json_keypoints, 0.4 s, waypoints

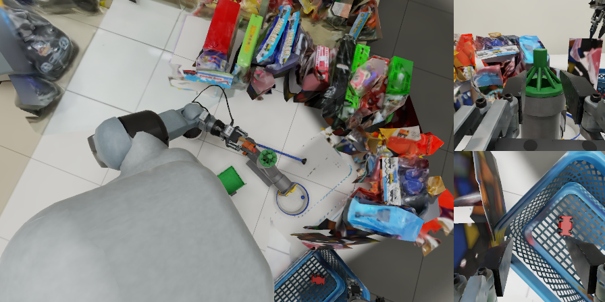R 303 -473 313, 27 -12 -95, -55 -84 -5, 52. L 285 107 287, 47 -87 12, -88 -48 0, 33. Camera 109 29 1191, 8 14 -99, 86 -51 0
{"right": {"points": [270.3, -458.3, 427.8, 322.4, -442.9, 314.9, 283.1, -503.3, 311.6]}, "left": {"points": [228.5, 212.1, 272.7, 262.1, 94.8, 287.3, 308.4, 119.9, 287.1]}}

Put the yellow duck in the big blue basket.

{"right": {"points": [317.1, -363.1, 499.6, 382.4, -323.2, 400.3, 367.4, -393.3, 388.7]}, "left": {"points": [228.7, 211.9, 272.9, 261.9, 94.4, 287.4, 309.1, 120.0, 287.2]}}
